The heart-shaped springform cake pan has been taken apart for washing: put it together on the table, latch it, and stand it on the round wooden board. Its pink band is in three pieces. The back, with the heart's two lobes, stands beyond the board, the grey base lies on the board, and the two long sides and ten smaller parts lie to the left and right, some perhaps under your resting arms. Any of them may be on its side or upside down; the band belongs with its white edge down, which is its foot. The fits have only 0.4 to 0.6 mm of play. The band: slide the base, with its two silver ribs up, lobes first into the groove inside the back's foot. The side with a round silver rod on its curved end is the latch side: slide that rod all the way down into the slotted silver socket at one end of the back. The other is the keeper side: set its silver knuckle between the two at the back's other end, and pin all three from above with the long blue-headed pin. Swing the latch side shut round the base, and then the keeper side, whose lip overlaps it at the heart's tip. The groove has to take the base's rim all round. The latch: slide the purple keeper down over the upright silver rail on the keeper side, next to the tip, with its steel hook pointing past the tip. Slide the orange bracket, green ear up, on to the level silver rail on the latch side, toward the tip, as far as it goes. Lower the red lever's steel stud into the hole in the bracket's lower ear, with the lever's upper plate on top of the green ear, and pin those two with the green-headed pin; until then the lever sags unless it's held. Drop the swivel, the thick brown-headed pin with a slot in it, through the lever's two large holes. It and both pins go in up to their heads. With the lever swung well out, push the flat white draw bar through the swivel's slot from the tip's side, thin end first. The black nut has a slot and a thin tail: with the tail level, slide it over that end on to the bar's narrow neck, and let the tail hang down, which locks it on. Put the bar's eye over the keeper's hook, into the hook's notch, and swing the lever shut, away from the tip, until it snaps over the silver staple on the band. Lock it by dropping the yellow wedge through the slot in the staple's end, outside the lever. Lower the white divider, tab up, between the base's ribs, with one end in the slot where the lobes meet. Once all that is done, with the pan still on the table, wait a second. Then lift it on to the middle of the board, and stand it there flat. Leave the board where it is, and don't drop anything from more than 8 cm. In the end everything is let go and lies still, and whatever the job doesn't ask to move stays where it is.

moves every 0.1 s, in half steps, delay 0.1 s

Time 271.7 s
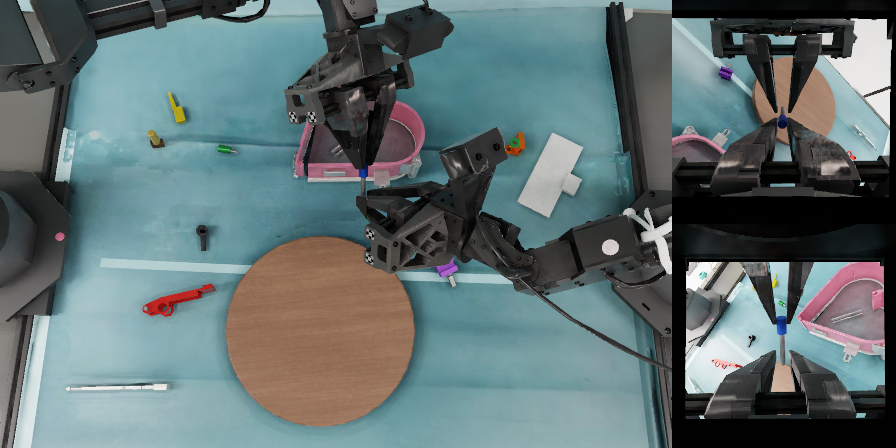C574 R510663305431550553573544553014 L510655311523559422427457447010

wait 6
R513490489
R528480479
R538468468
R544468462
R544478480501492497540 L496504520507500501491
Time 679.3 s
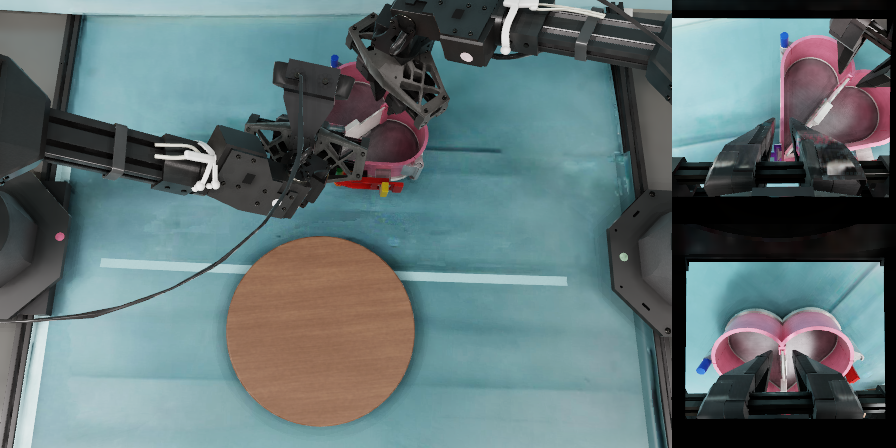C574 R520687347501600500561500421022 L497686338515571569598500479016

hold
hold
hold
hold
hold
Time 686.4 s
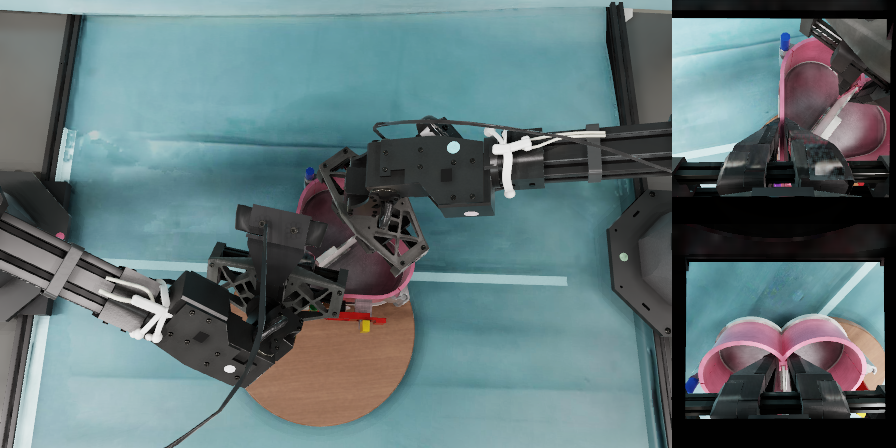C574 R511683296501600500561499421008 L489678293515571569598500479003

R487494424500500500493 L481500427
R488494432 L483500435
R488502436 L484506436
R488508445 L487512446
R490510449 L487514448
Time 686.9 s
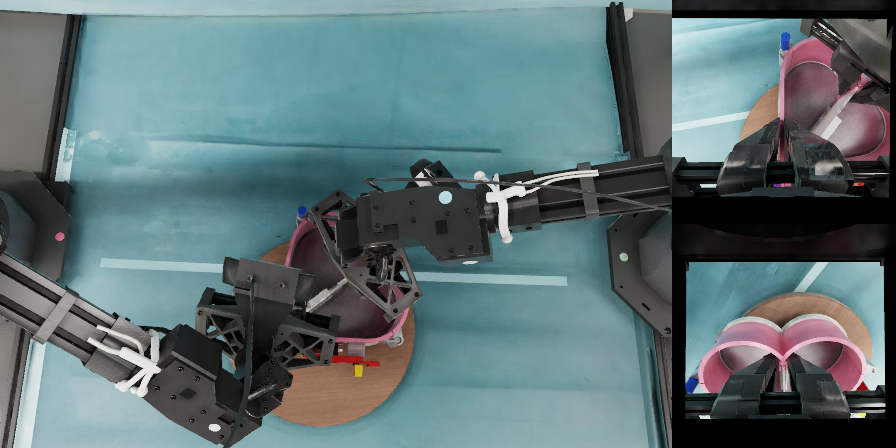C574 R509684285501600500561499421008 L487679281514571569598500479003

R490508453 L487512455
R492504462 L490508462
R493506472 L491510473
R496508478 L492514479
R496512482 L493516481
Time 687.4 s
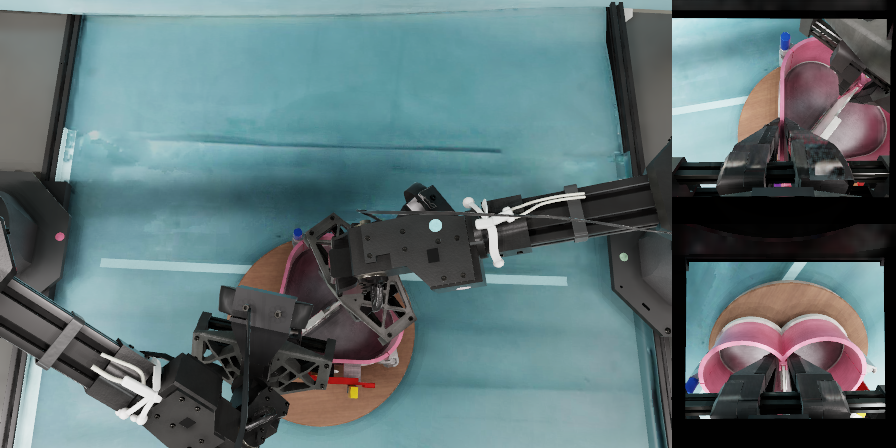C574 R508687280502600501561499421008 L486682277514571569598501480003

R498514483 L494516483
R498512483 L495518485
R500512482 L496518484
R499506485 L496512487
R500504487 L496508488
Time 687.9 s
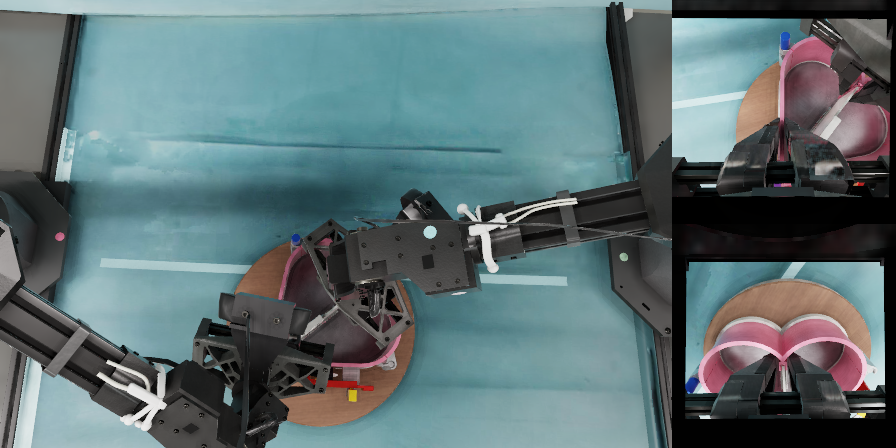C574 R508689280502600500562499421008 L486685275513571569598500480003

R500504487 L496506491
R500504487 L496504491
R500504487 L496504491
R500504487 L496504491
R500502487 L496504491
R501502488 L496502493
R502502495 L497502495
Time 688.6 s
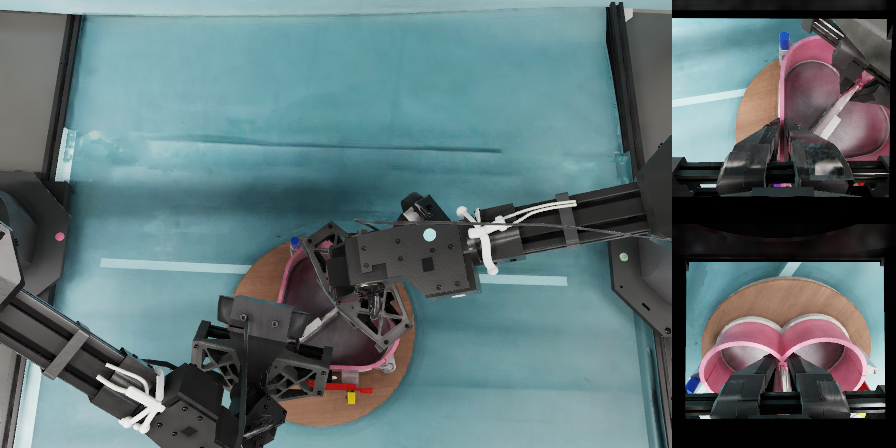C574 R508689279501600500561499421008 L486685275514571569598500480003

R502500495
R503502496
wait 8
R503502496500500500514 L499500498500502500515
R503502496500500500514 L500500500500500500515
R501498497500498500511 L500500500500500500510
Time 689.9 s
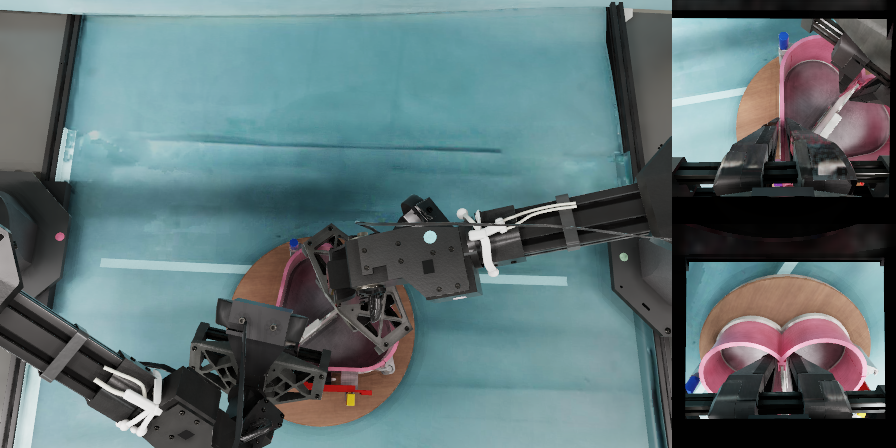C574 R508690277501600500561499421020 L485685273515571569598501478015

R496496506 L504498507
R496496509 L504500504
R496496506 L504500507
R496498506 L504500507
R496496504 L503500505
R498498505 L502500504
R497498504 L502500504
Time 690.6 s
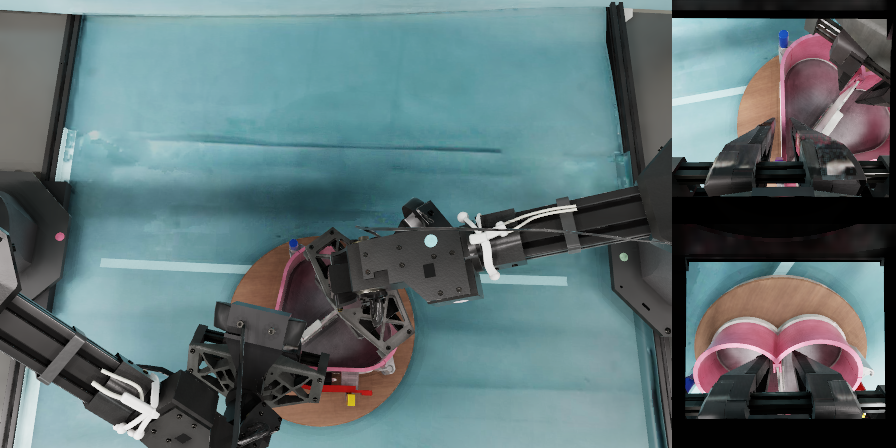C574 R508690277501600500561499421021 L485686273515571569598501478016

hold
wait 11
R498480501 L499488489
R499460498 L496476478
R500444500 L495466467
R498430501 L494460461
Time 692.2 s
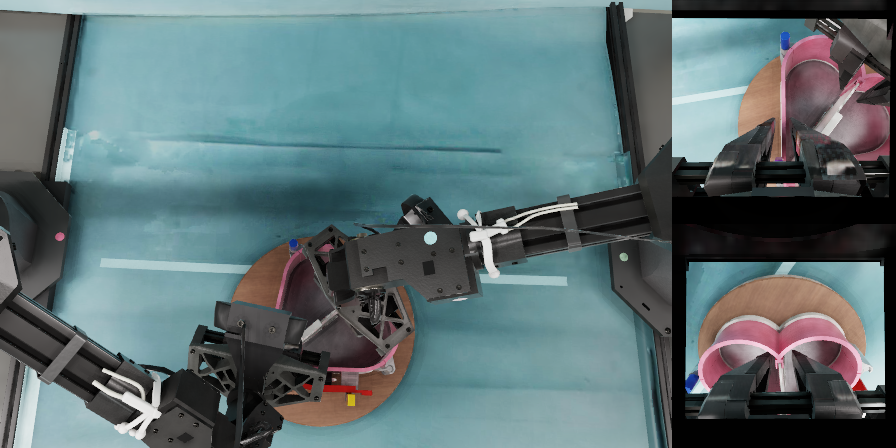C574 R508686278502600500561499421021 L485684272513571569598501480016

R521432498 L494456456
R545436500 L492454457
R564442497 L488460468499508498500
R574446496 L484468477499514498500
R571454494 L483476484499516498500
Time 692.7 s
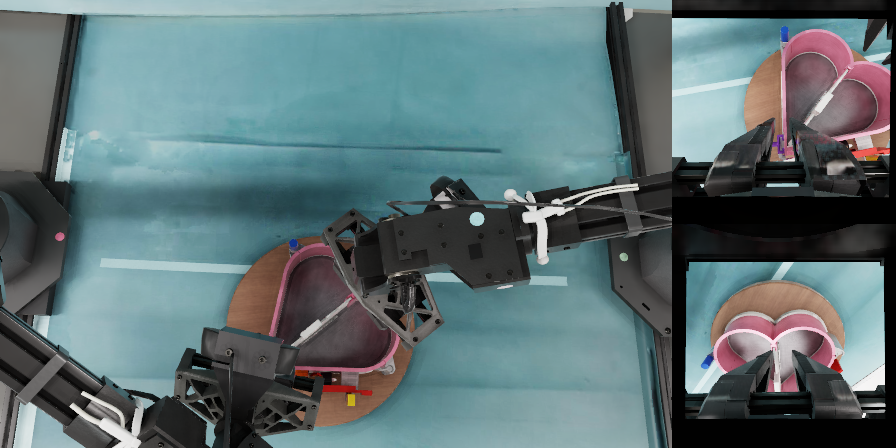C574 R516673278500600499561500421021 L483677266516571569597501477016

R568460493 L471476483499528498500
R566466494 L462472481500538500500
R546480493 L453466474501546497500
R526494494 L450468476502548499500
R515504495 L451470478502546499500
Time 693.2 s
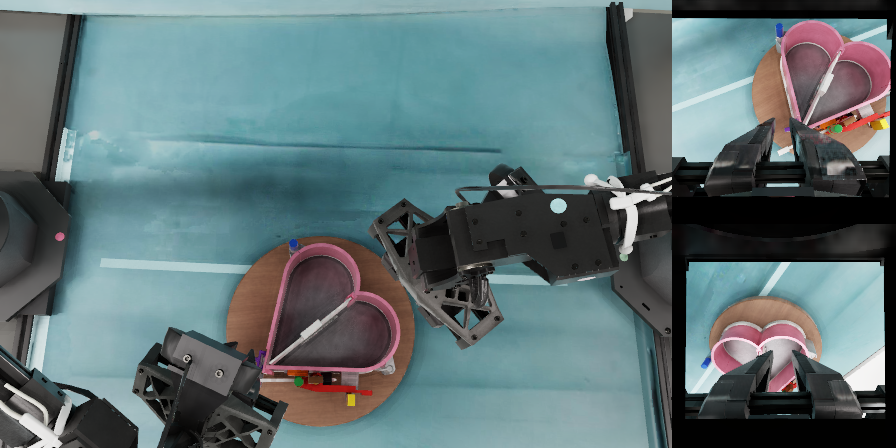C574 R525665278499600499562500421021 L475672262533572561588500452016

R513508496 L455474482502540499500
R512506496 L466480486502532499500
R511506495 L473486487502526499500
R509504496 L477488489502524499500
R505504497 L479490490504522500500
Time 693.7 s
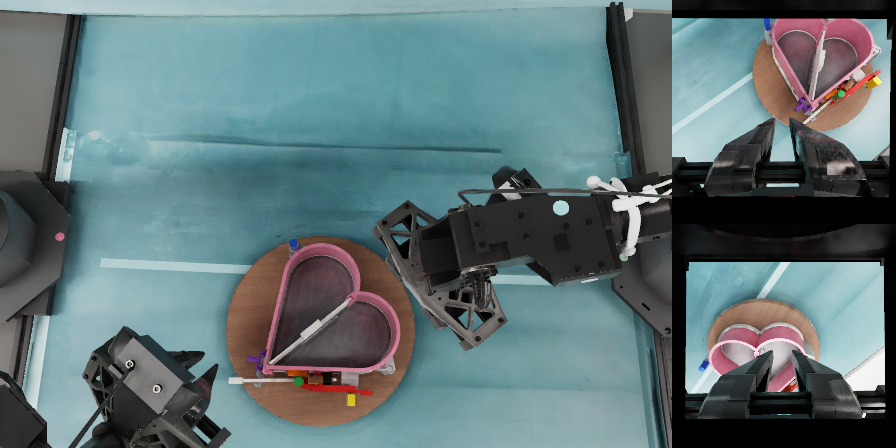C574 R526666277500600500561499421021 L467668259547572552575499434016

L480490492504518500500
L484494495503514501500
L486494494502514499500
L485494492502516499500
L485494492504516500500
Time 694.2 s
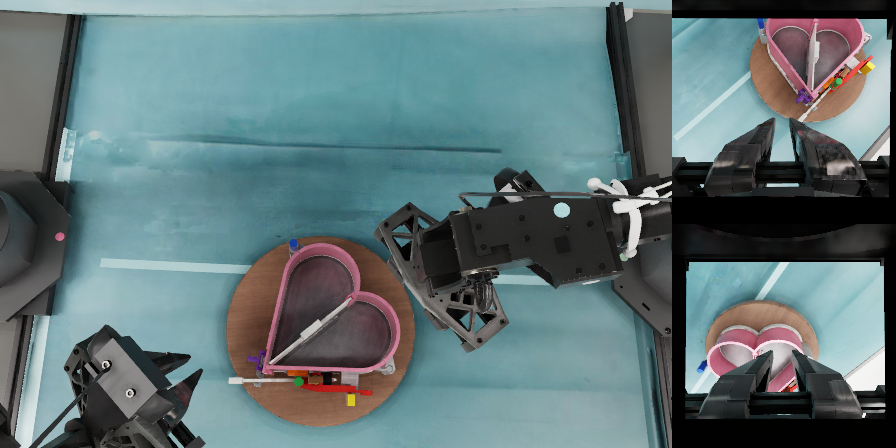C574 R526666277501600500561499421021 L464666258551572547569499427016

L490496494504512500500
L494500496504508500500
L496502497
L496502497
hold
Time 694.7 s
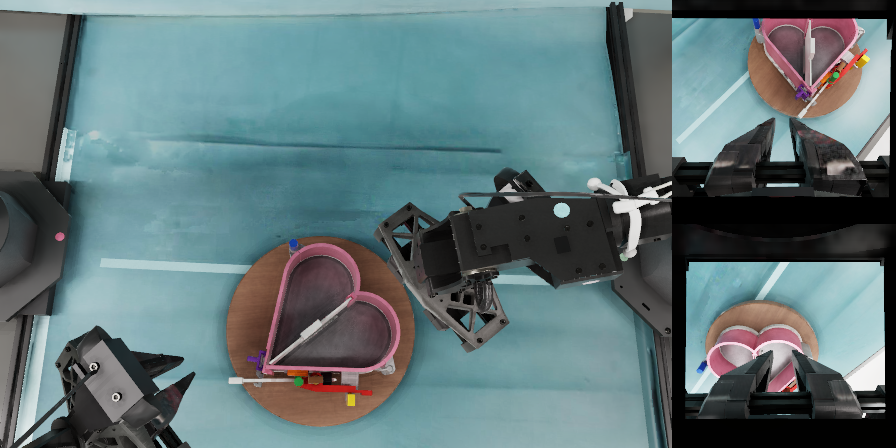C574 R527666277501600500561499421021 L463665257554571545565499424016

hold
hold
hold
hold
hold
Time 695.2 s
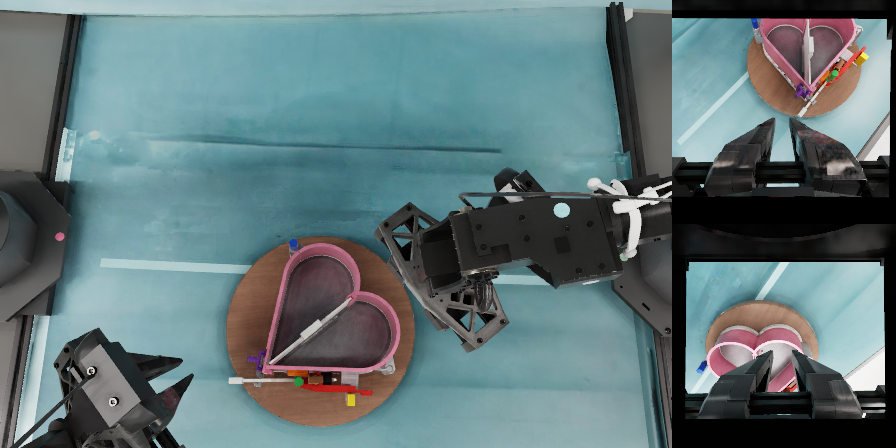C574 R527666277501600500561499421021 L463665257555571545564500423016

hold
hold
hold
hold
hold
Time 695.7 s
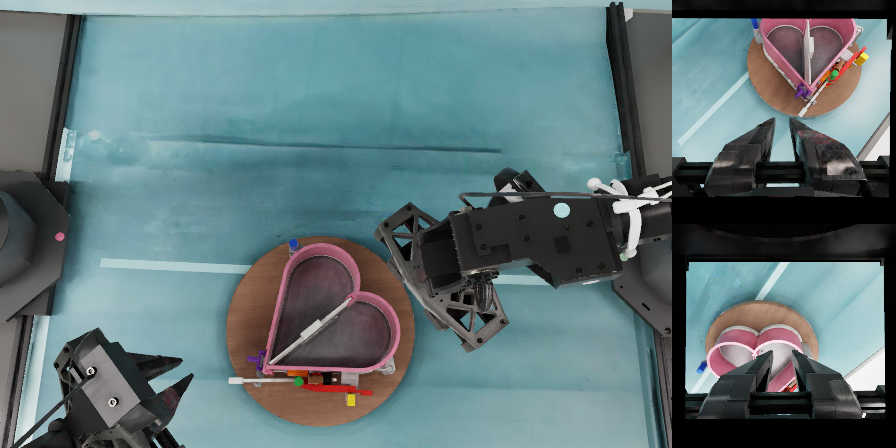C574 R527666277501600500561499421021 L463665257555571545564500423016

hold
hold
hold
hold
hold
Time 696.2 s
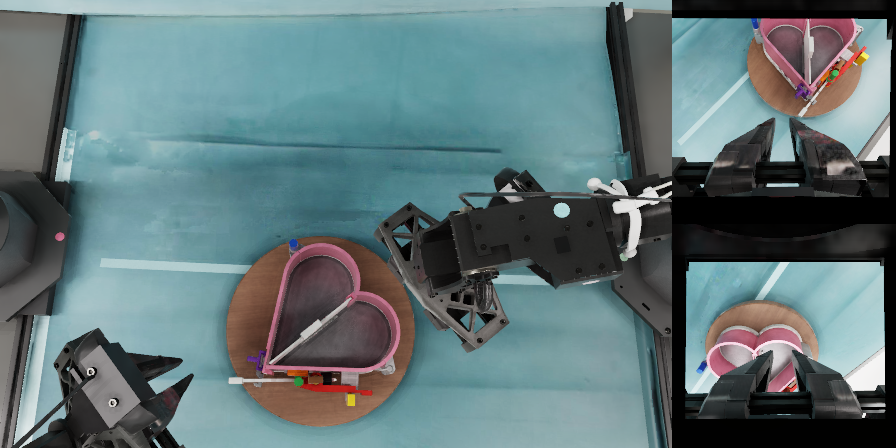C574 R527666277501600500561499421021 L463666257555571545564500423016

done
